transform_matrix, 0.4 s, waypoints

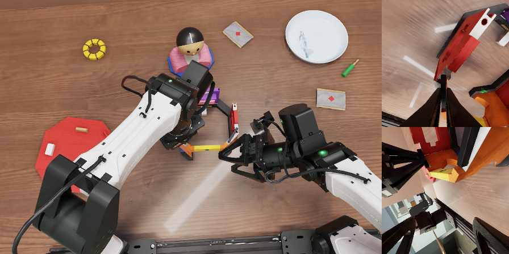R 192 -33 124, 5 86 -50, -26 -48 -84, 68. L 268 76 101, 1 -1 -100, 52 -85 2, 7. Camera 30 52 850, 33 0 -94, -6 -100 -2
right matrix: 0.966 -0.256 0.045 0.192 -0.167 -0.478 0.862 -0.033 -0.199 -0.840 -0.504 0.124; gripper: 0.068
left matrix: 0.853 0.521 0.015 0.268 0.521 -0.853 -0.013 0.076 0.006 0.019 -1.000 0.101; gripper: 0.007

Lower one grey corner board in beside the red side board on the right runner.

right matrix: 0.984 -0.150 0.097 0.216 -0.163 -0.537 0.827 -0.039 -0.072 -0.830 -0.553 0.152; gripper: 0.093
left matrix: 0.852 0.519 0.060 0.275 0.522 -0.852 -0.046 0.071 0.027 0.071 -0.997 0.125; gripper: 0.017
